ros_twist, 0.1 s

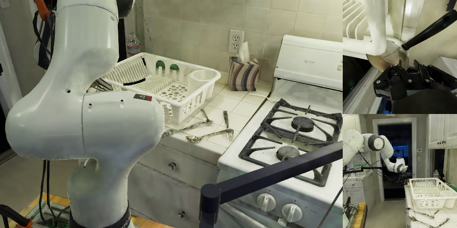R 595 474 60, 22 31 -92, -97 14 -19, 44. Camera -368 -266 628, 81 26 -52, 30 -95 0

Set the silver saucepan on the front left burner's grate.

twist: {linear: {x: 0.000, y: 0.002, z: -0.027}, angular: {x: 0.00, y: 0.00, z: 0.00}}
gripper: {position: 0.044}
